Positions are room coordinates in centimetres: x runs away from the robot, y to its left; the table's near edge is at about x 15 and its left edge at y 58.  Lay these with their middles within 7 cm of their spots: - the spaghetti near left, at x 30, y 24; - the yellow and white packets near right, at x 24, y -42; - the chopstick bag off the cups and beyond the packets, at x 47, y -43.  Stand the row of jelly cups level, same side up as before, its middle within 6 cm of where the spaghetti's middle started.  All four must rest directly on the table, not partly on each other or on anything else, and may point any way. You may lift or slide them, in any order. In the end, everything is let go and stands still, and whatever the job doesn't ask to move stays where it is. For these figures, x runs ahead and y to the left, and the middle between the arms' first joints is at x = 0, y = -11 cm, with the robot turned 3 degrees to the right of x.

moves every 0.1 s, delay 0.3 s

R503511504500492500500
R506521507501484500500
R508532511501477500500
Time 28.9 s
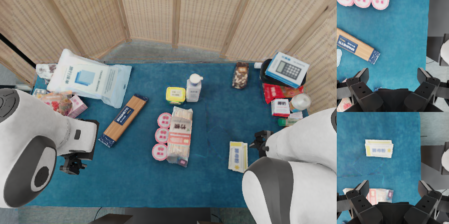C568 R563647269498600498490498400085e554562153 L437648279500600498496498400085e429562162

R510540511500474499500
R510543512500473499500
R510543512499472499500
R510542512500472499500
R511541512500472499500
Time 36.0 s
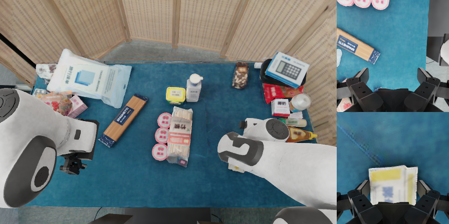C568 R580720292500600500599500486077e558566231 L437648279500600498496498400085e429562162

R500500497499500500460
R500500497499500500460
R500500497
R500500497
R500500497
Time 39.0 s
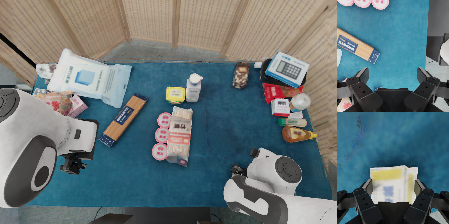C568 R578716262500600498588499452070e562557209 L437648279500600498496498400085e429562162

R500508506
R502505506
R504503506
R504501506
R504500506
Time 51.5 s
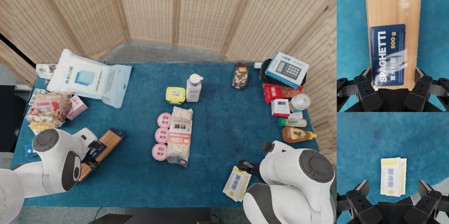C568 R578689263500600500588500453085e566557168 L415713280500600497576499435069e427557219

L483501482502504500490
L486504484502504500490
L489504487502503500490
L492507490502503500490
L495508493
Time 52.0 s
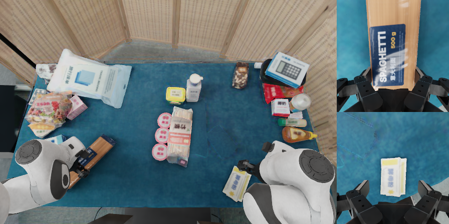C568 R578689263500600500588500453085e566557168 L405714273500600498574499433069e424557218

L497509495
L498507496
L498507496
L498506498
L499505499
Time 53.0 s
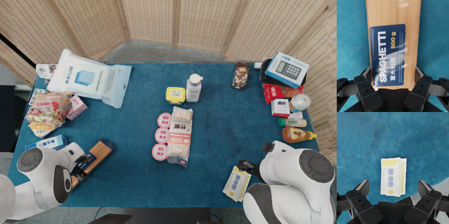C568 R578689263500600500588500453085e566557168 L403720270499600499573500432069e422559225

hold
hold
hold
hold
hold
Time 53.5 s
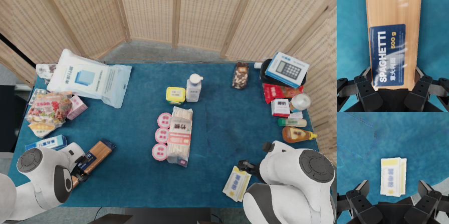C568 R578689263500600500588500453085e566557168 L403720270500600500573500432069e422559225

hold
hold
hold
L500500500500499500516
L500500500500499500516
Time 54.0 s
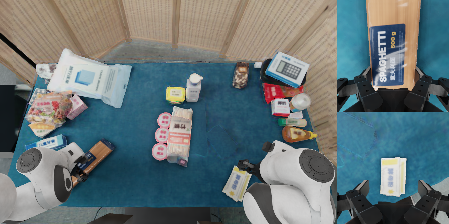C568 R578689263500600500588500453085e566557168 L403720270500600500572500431069e421559225

L500500500500499500516
L501500499499500500510
L501500498
L501500498
L501500498
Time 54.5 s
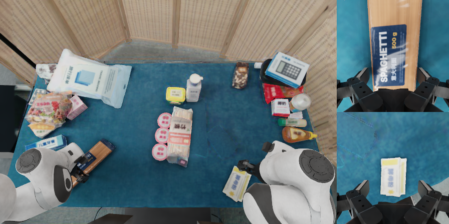C568 R578688263500600500588500453085e566557168 L403720270500600501573501431084e421559225

L501500498
L502500498
L502500499
L502500498
hold
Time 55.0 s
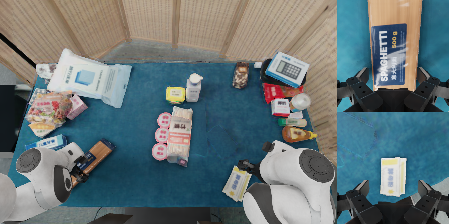C568 R578688263500600500588500453085e566557168 L403720270499600501572501431084e421559225

L501491500
L500481501
L500468502
L500457502
L516448509502496500500
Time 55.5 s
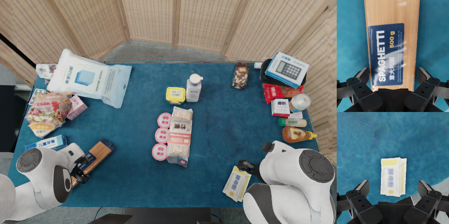C568 R578688263500600500588500453085e566557168 L403720269500600499572499431084e422559223

L532442514503493500500
L544451517503491500500
L549462518502490500500
L548473516502489500500
L535485511501491499500
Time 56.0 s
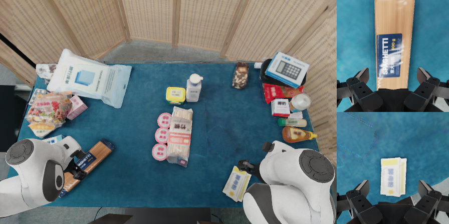C568 R578688263500600500588500453085e566557168 L407706273500600498575499434084e427554207

L534492513500491499500
L536495515500490499500
L542497519500489499500
L535498516500491499500
L537501518499491499500
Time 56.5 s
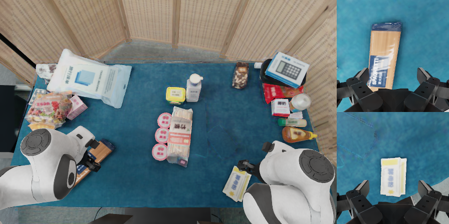C568 R578688263500600500588500453085e566557168 L422697278499600500582501443084e432554195

L539503519499490498500
L544504522499489498500
L537505518499492498500
L539506518498491498500
L540506519498490498500
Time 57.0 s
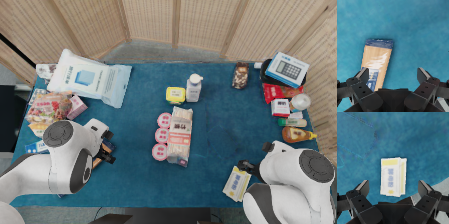C568 R578688263500600500588500453085e566557168 L435695284498600501588502453084e435554198

L545506522498489498500
L538506518498492498500
L539507519498492498500
L540507520499491498500
L544507522499489498500
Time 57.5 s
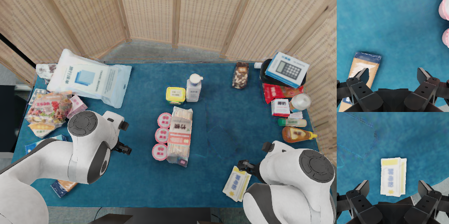C568 R578688263500600500588500453085e566557168 L448694291498600501593502463084e436554204

L536507518499492499500
L538510519498492499500
L539512520498490499500
L542513521498489499500
L537512518498491498500
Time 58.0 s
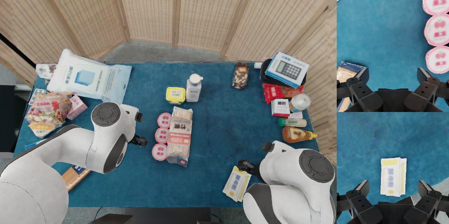C568 R578688263500600500588500453085e566557168 L462695297499600501596501473084e438555212

L534515517498495498500
L529516515498497498500
L525516513
L523515512
L520513511
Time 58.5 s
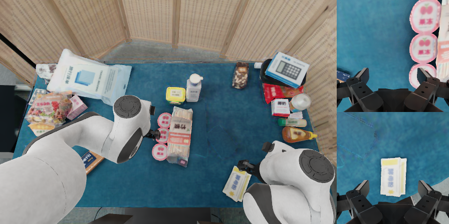C568 R578688263500600500588500453085e566557168 L474697302499600501599501484084e439558221

L518511510
L516510509
L514509508
L514509507
L513509507
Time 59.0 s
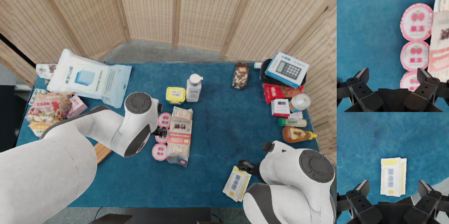C568 R578688263500600500588500453085e566557168 L480700305499600500599501485084e440560228

L511508506
L509507506
L506506505
L505505504
L504505504
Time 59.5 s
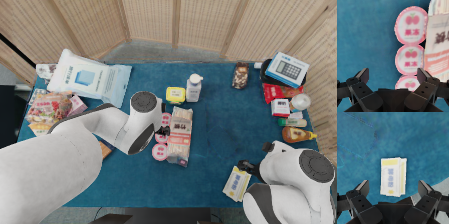C568 R578688263500600500588500453085e566557168 L483702306499600500599501485084e441561231

L504505504
L504504503
L503503503
L502502502
L501501501
